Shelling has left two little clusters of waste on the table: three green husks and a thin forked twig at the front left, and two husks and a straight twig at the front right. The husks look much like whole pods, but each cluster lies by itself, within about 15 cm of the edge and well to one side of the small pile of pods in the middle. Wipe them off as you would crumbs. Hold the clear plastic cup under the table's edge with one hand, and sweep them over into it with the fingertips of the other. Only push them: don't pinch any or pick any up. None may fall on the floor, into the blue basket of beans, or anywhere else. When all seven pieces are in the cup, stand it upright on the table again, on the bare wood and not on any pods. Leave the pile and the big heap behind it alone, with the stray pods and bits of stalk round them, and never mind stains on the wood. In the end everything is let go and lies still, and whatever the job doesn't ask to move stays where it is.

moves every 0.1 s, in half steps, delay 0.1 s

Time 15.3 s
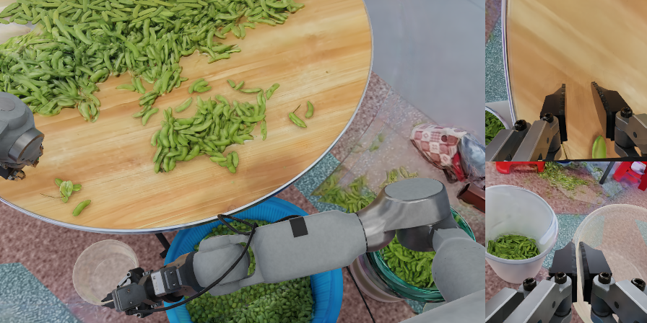C562 R423726287420559494472471591007e579673313 L384703351474595518546496589022e402602249

R473508528500508500493 L504512501e492540493
R476504526500508500493 L504510501e490546491
R476500524500506500493e477488508 L511516499
R483500522500506500493e480484511 L508512500
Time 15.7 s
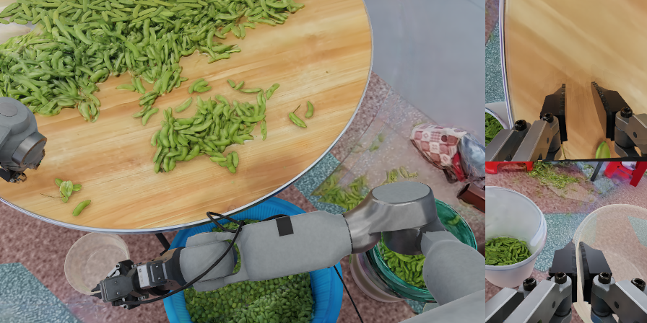C562 R418727291420559497476472593007e574673313 L384705351474595518546496589022e401607249

R486502521 L504506499
R488502513500504500493 L504506499e496534493
R488502513 L504506501e494540492
R490500514500504500493 L510512501
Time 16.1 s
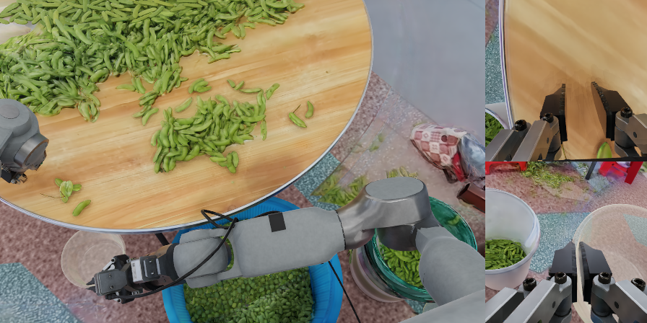C562 R415727294419559500479471593007e571671314 L385706351473595518546496589022e401610248

R490500514e486486511 L506508500
R490500512e486482513 L502506499
R495500509 L502506501e499514498
R499502504 L504504501e500514500
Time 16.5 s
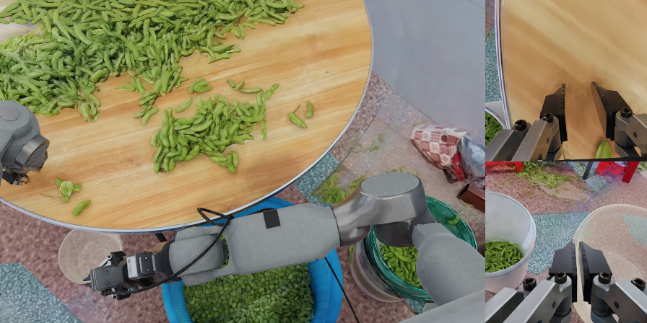C562 R414727296419559501480471594007e570670315 L385706351473595518546496589022e400613247

L506504500
hold
hold
L500504500
